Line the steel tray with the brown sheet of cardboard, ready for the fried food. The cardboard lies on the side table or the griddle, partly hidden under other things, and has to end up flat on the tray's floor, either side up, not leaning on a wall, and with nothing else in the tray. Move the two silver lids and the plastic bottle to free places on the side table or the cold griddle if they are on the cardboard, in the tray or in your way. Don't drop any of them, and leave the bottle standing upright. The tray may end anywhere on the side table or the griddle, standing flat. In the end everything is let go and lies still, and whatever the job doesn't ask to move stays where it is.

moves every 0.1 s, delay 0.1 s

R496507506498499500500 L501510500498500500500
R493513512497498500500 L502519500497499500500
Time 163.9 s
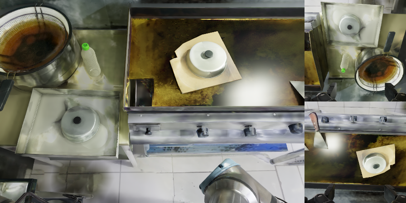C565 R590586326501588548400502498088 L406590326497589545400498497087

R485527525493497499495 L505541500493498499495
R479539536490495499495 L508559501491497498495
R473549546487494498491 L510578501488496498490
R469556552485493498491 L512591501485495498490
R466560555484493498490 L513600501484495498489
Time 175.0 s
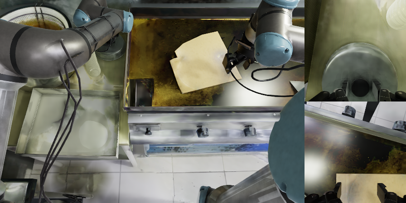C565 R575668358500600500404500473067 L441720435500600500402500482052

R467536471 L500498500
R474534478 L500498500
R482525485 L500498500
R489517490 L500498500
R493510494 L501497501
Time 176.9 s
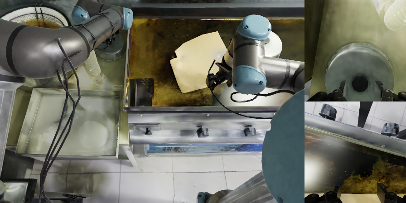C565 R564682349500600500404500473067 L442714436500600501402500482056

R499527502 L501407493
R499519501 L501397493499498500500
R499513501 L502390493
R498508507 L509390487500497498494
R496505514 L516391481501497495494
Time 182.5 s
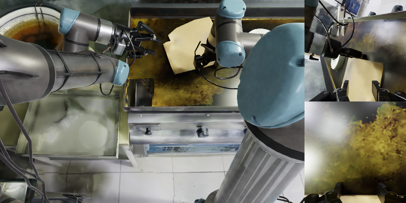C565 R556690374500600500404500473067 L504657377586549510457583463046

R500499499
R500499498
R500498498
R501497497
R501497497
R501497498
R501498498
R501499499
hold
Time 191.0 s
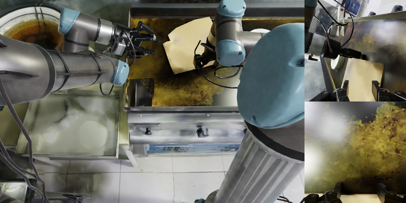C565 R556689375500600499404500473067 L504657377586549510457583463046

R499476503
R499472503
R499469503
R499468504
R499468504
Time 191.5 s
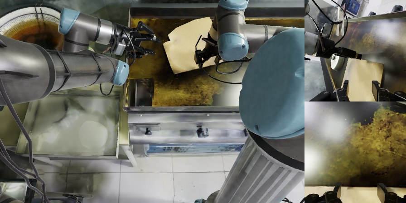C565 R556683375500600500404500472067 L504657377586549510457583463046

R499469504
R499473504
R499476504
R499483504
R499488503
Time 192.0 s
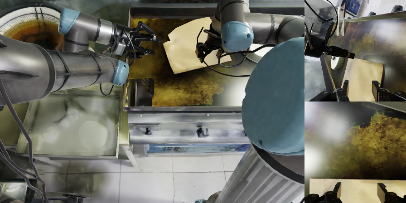C565 R556674377500600500404500472067 L504657377586549510457583463046

R500493502
R500496501
R500497500
R500498500
hold
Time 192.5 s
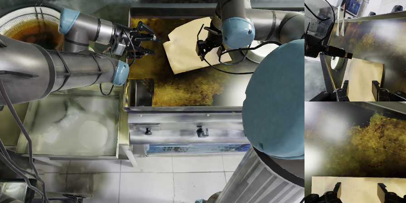C565 R556672377500600500404500472067 L504657377586549510457583463046

hold
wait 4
R501502502500494500500
R503503503501488500500
R505505507501474499500
R508508510502463499500
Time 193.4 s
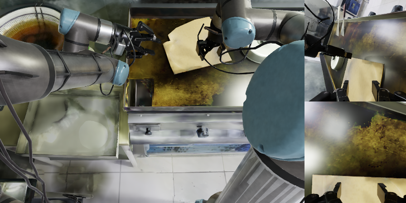C565 R556672377500600500405500468067 L504657377586549510457583463046

R511511513503448498507
R514513516504437498507
R515514517504428497510
R516516518504423497510
R515516518504422497508
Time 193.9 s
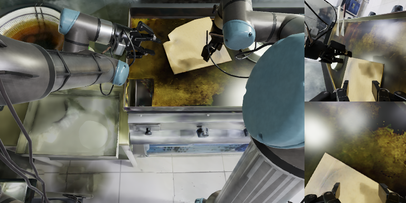C565 R559674381500600504435503424073 L504657377586549510457583463046

R515516518504422497506
R514518516504430497506
R513519515503438498505
R510523512502454498500
R507527509501468499500
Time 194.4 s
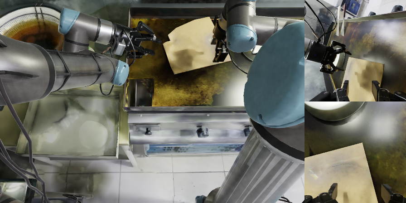C565 R563679386499600508505508400080 L504657377586549510457583463046

R505528506501481499500
R503528505501490500500
R502522503500495500500
R501516501
R501510500
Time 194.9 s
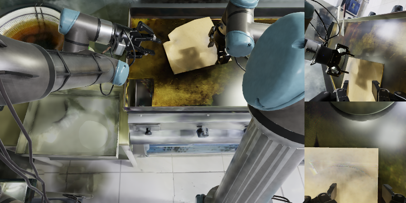C565 R564686389498600509527509404082 L504657377586549510457583463046

R501506499
R501504499
R501503499
R501502499
hold
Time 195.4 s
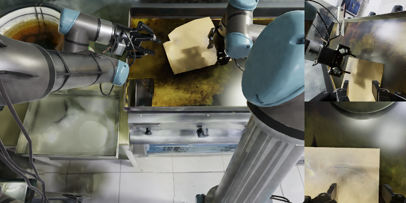C565 R564688389497600508527509404082 L504657377586549510457583463046

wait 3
R499501502
R499502503
R498503504
R498503506
R498503507
R497502507
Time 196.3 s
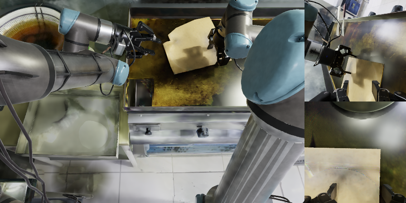C565 R564689389497600508527508404082 L504657377586549510457583463046

R498502506
R498501505
R499501503
R499500502
R499500502
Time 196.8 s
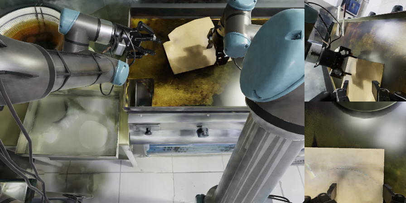C565 R564690390497600508527508404082 L504657377586549510457583463046

R499499502
R499499502
R499499502
R499499502
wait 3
R499498502
R499498502
R499497503
R499496503
R499495504
R499494504
R499493504
R499491504
R500490504
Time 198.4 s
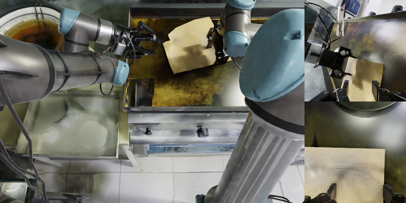C565 R563690390497600507527508404082 L504657377586549510457583463046

R500489504
R500490504
R500491504
R500493504
R500494504
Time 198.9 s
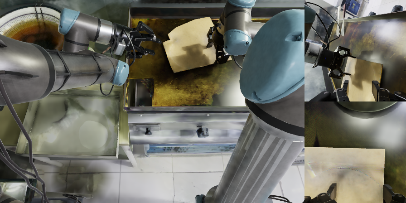C565 R563688390497600507527507404082 L504657377586549510457583463046

R500494504
R500495504
R500495504
R500495504
R500492504
R500490504
R500486504
R500483504
R500481505
R500479505
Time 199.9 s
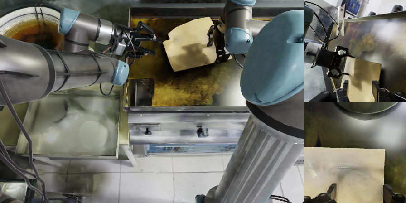C565 R563686390497600507527507404082 L504657377586549510457583463046

R499478505
R499477506
R499476506
R499476506
R499476507
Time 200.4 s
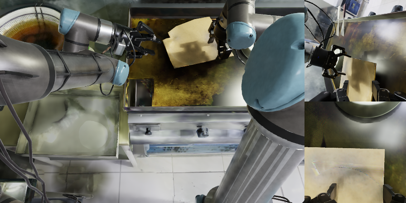C565 R563681391497600507527507404082 L504657377586549510457583463046

R499476507
R499478507
R499479507
R499481507
R499483506
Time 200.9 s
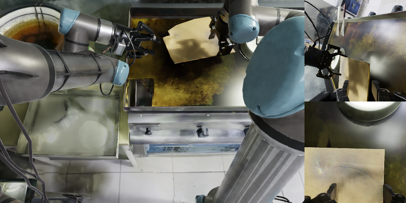C565 R563676392497600507527507404083 L504657377586549510457583463046

R500487506
R500490505
R500493504
R500494504
R500495504
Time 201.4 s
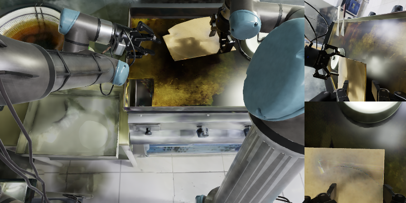C565 R563673392497600507527507404083 L504657377586549510457583463046

R500495504
R500495504
R500495504
R500495504 L508508503
R500495503 L516516506501500500500
R500496503 L526525509502500500500
R500496503 L533532512503500499500
R500496503 L537533512503501499500
R500496503 L538533511
R500496503 L536528509
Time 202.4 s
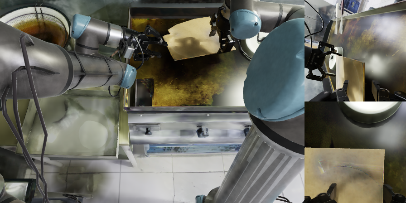C565 R563673392497600507527507404083 L511664380587549511457583465046

R500496503 L534524507
R500496503 L531520505501500500496
R500496503 L528517504
R500496503 L521512503
R500496503 L514508502
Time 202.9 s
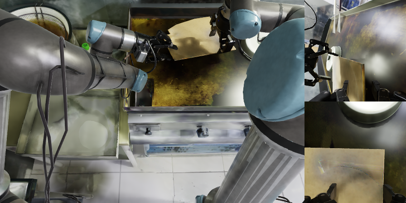C565 R563673392497600507527507404083 L521671382587549511457584466045

R500496503 L508504502500500500460
R500496503 L504502501500500500460
R500496503 L502500501500500500460
R500496503 L501500500500500500460
R500496503 L501499500500500500468
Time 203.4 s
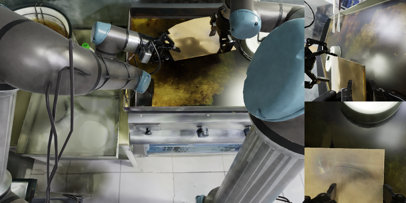C565 R563673392497600507527507404083 L524673382587549511457584466026

R500497503 L500500500500500500480
R500497503 L500500500500500500481
R500496503 L500500500500500500481
R500496503
R500497503
R500497503
R500497503
R502495496
R504494489
R510480485 L499494497
R516467482 L498489495
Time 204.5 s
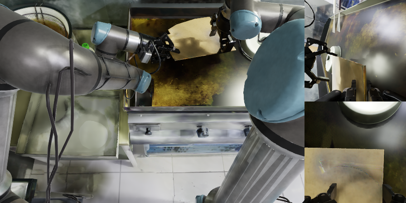C565 R563672392497600508527508404082 L524673382587549511457584466017

R523453482 L496482492501500500484
R529443482 L495476490502500501484
R538438478 L493470489506500503485
R545436476 L492465489510501505490
R553438471 L491461489514501506486
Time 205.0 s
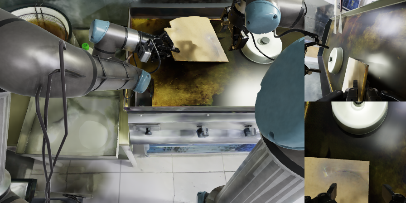C565 R571659386497600508527508404082 L523667380586549512457584468013

R559441468 L491458490516501507488
R560445466 L490455489515501508489
R560449466 L489454489514501508491
R550458471 L488452488510501507493
R541466476 L488450488508501506494
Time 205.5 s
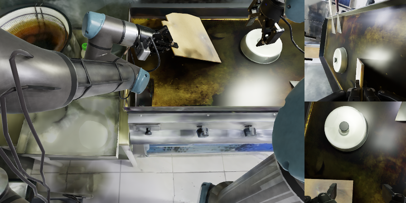C565 R587643377497600508527508404082 L521655378583553519450585481006

R527476484 L488455488505501505494
R517484490 L489460489502501504494
R509490495 L492472492
R505494498 L494482494
R502497499 L496490496
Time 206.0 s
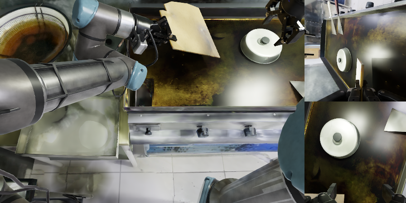C565 R596636372497600508527508404082 L518643375580556521446583485006

L497495498
L498497498
R498501501 L498498499
R498502501 L498499499
R498502501
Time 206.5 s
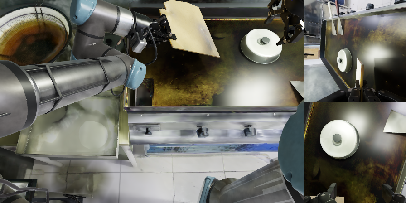C565 R596635372497600508527509404082 L517641374580556520446583485006

R498502501
R499502501
hold
hold
hold
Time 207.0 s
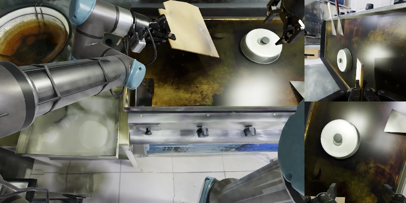C565 R596635373497600508527509404082 L517641374580556520445583485005

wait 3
L492494496500500501494
L483488491500500503494
L465476483499500506494
L451466476498501509494
L438459470498501511494
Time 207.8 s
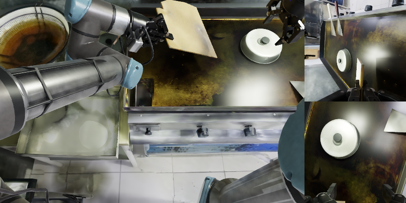C565 R596635372497600508527509404082 L513638372579558520444581485005

L430455466497502512494
L423456461497502511494
L418458457497503511494
L413464452498504509494
L410470448498505508494
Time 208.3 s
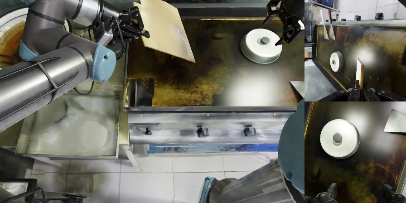C565 R596635372497600508527509404082 L493625362572567517435574484005

L407476444499505506494
L406481442499506505494
L405486440499507504494
L405489440499507503494
L405494439499508502494
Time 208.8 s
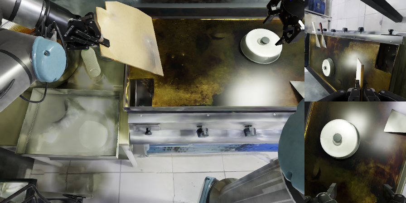C565 R596635372497600508527509404082 L465618347568572512429569487005

L405497438500508501494
L406502438500509499494
L407507437500509498494
L412520438500509496494
L417532439500509494494
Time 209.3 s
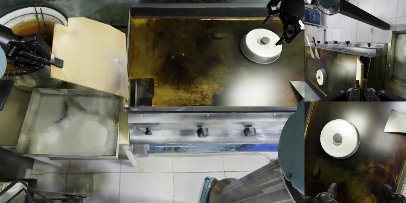C565 R596635372497600508527509404082 L436618329568573506427568493005

L429550444500509492494
L440566447500509490494
L454580455500508489494
L465589461500507488494
L475593470499506488494
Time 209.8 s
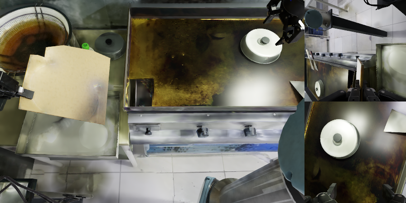C565 R596635372497600508527509404082 L415634313574567499433574500005

L482594476498505489494
L487592483498504491494
L491589487497504492494
L494574491497503494494
L496561493498502495494
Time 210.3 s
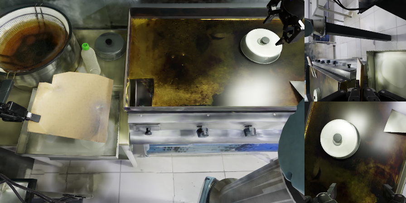C565 R596635372497600508527509404082 L409661307580559494441581502005

L498541495498502496494
L499525497
L500514498
L500507499
L500503499
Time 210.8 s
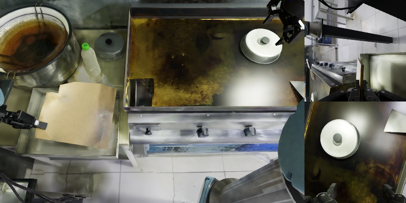C565 R596635372497600508527509404082 L409673305582556491444583502005

hold
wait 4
L500511501499498500494
L500523502498497500494
L500537502496496500494
L501547502495496500494
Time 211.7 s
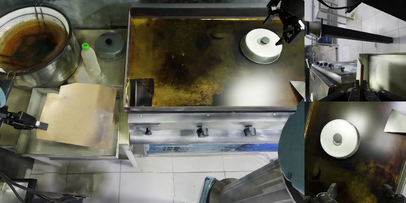C565 R596635372497600508527509404082 L408676306583556492444583501005

L501550501496497500494
L501551501497498500494
L501546500
L501542500
L501530499
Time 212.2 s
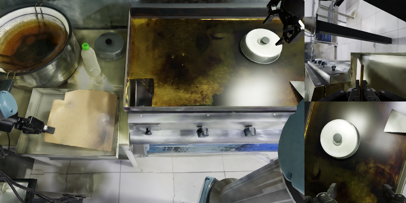C565 R596635372497600508527509404082 L408690306583555492444583496005

L501520499
L498519499503501500514
L494520499506502501509
L491526499508502503521
L488530499508502505521
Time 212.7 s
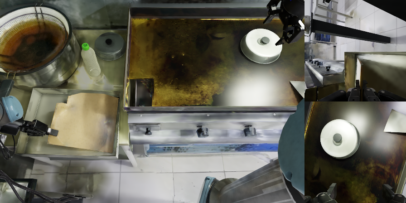C565 R596635372497600508527509404082 L408697306583556493444583498008

L488535499506502508526
L488537499504501511519
L489539499503501514524
L491540499502500517519
L493539499501500518521
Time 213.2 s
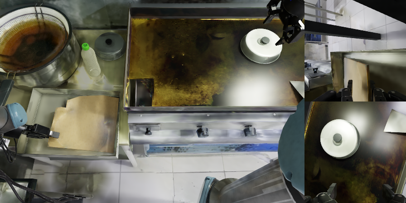C565 R596635372497600508527509404082 L404708306577563495437578504034

L495538499501500519518
L496536499501500519518
L496535499501500518513
L492527500501500515510
L488520500500500511507
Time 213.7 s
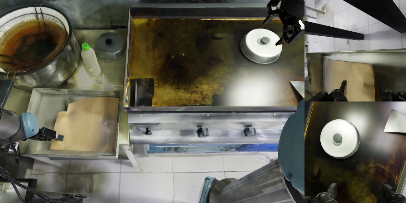C565 R596635372497600508527509404082 L403719306564577496424564505055

L483510500500500508500
L479503500500500506500
L481483500500500506500
L484465501501500506500
L488446501501500508500
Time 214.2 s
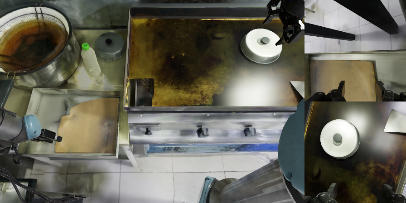C565 R596635372497600508527509404082 L398721306557582496418557505060

L492433500501500509500
L496422499501500511500
L500415499501500512500
L502412499501500513500
L504411498501500514500
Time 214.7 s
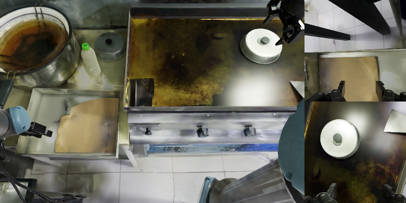C565 R596635372497600508527509404082 L395701307549587497413549506060

L505424498500500512500
L504438498500500510500
L503458499500500507500
L502474500500500504500
L501486500
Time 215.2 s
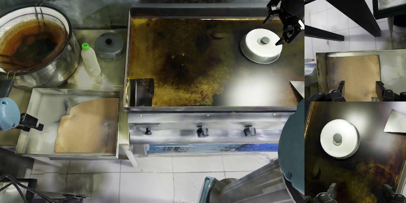C565 R596635372497600508527509404082 L397680306539592497408539506060

L500493500
L500496500
L500498501
hold
hold
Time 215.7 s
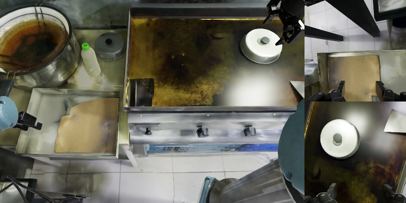C565 R596635372497600508527509404082 L397678306538593497408538506060

hold
hold
hold
hold
hold
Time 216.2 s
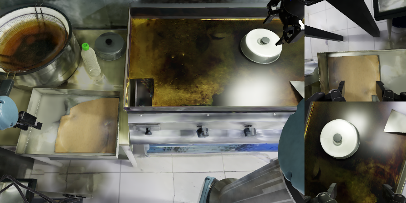C565 R596635372497600508527509404082 L397677306537593497407537506060

hold
hold
hold
hold
hold
